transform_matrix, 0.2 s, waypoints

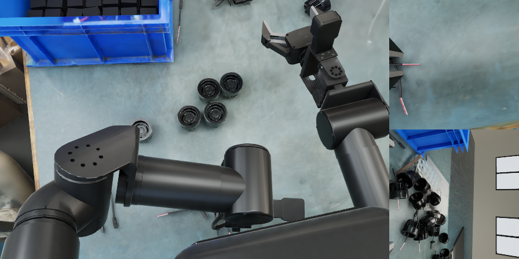R 573 -241 206, 96 12 -24, 13 -99 0, 107. L 171 -47 52, 0 0 -100, -97 24 0, 18. Camera 164 47 955, 24 -5 -97, -19 -98 0
right matrix: 0.240 0.128 0.962 0.573 0.035 -0.992 0.123 -0.241 0.970 0.005 -0.242 0.206; gripper: 0.107
left matrix: -0.235 -0.972 -0.001 0.171 -0.972 0.235 0.001 -0.047 -0.001 0.002 -1.000 0.052; gripper: 0.018

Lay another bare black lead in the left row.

left matrix: -0.242 -0.970 -0.001 0.172 -0.970 0.242 0.000 -0.047 0.000 0.001 -1.000 0.023; gripper: 0.012
